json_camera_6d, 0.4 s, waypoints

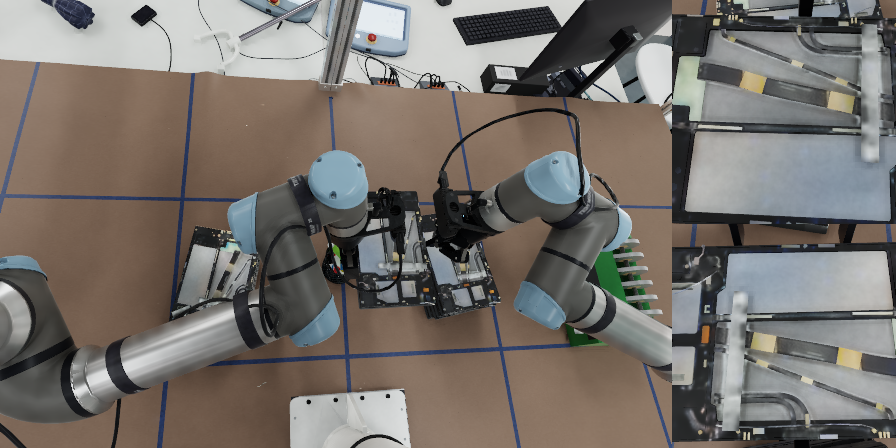R 199 39 839, -40 35 85, -8 -93 35, 0. L 27 49 819, 8 36 93, 9 93 -37, 88. Camera 980, 17 -37 -92
{"right": {"position": [0.199, 0.039, 0.839], "rotation": [-0.912, -0.078, -0.402, -0.075, -0.933, 0.351], "gripper": 0.000}, "left": {"position": [0.027, 0.049, 0.819], "rotation": [0.993, -0.110, -0.043, 0.087, 0.926, -0.366], "gripper": 0.088}}

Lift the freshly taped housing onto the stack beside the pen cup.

{"right": {"position": [0.160, 0.048, 0.832], "rotation": [-0.908, -0.095, -0.408, -0.063, -0.932, 0.356], "gripper": 0.000}, "left": {"position": [-0.004, 0.050, 0.815], "rotation": [0.994, -0.088, -0.061, 0.060, 0.930, -0.363], "gripper": 0.088}}
